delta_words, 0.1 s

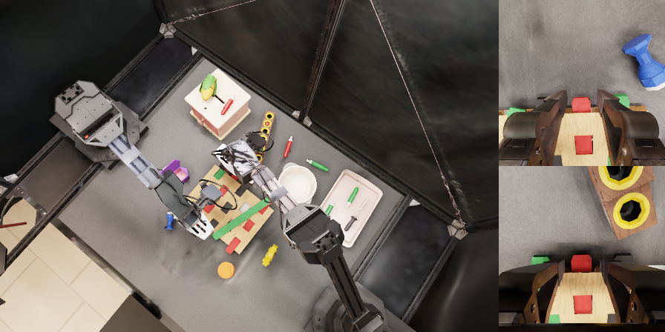R -54 1093 297, -6 100 -7, 77 0 -64, 37. L -179 1092 142, 0 100 -2, -75 1 66, 33. Camera 1107, -1 96 29, 100 1 0

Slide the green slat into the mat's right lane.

R up 5 away 2 tipaway 0 close 1 L left 1 up 7 near 3 tipaway 0 open 1
